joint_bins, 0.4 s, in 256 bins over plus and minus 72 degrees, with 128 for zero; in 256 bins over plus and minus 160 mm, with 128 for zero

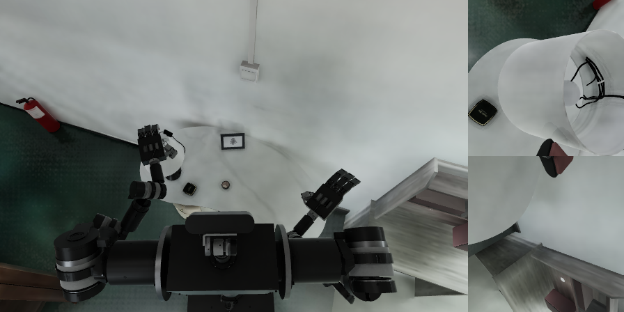R joints 96 -77 -132 -110 -91 87 64, 360 -481 275, 94 0 -33, -1 -100 -1, 117, tips -37 85 167, 68 210 227, 65 238 202, 64 257 170. L joints 48 77 121 108 29 -76 139, 578 326 353, 70 -58 -42, -48 -81 33, 117, tips -34 -91 164, 56 -217 211, 52 -243 185, 47 -262 153. Camera -117 -38 1552, 48 0 -88, -1 -100 -1

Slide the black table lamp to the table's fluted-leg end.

128 128 128 128 128 128 128 255 128 128 128 128 128 128 128 128 128 128 128 128 130 127 130 124 131 132 122 232 128 128 128 119 132 126 116 132 127 116 133 126
